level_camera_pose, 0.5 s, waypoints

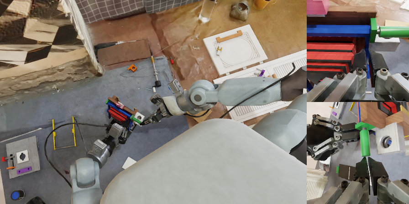R -48 969 195, -75 61 -26, 38 71 59, 4. L -102 995 215, 46 50 73, 85 -1 -53, 5. Camera 1202, 0 96 29, 100 0 0
R488742299425561474538571559004 L474749304546550573585499447005

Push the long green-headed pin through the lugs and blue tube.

R487742300425561475538571559020 L475749303546550573585499447000
